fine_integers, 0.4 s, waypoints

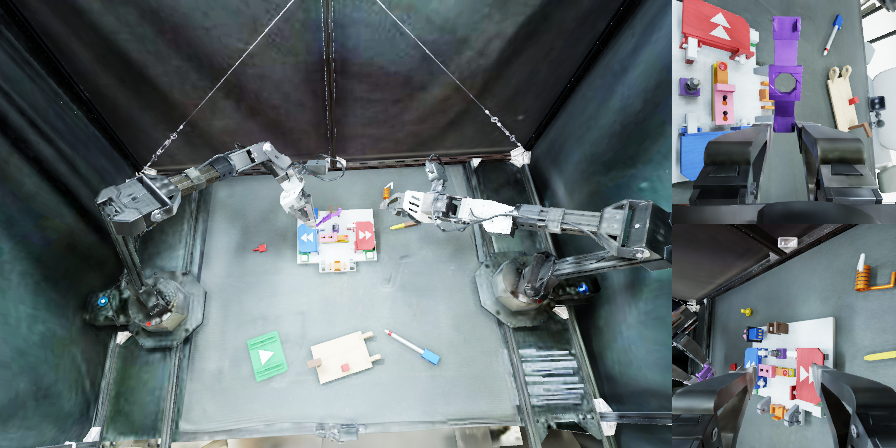R 190 -140 157, 43 63 -64, 2 -72 -70, 47. L 166 61 147, -57 -50 -65, -77 5 64, 17. Camera -269 8 1036, 44 -1 -90, -5 -100 -2
19030,-14023,15703,-23177,1944,-5338,4714,16628,6102,14699,17248,-14940,-1409,1684

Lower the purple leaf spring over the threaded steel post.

18635,-11999,16203,-21631,183,-5760,4754,14947,2685,18199,15567,-13247,-1873,0
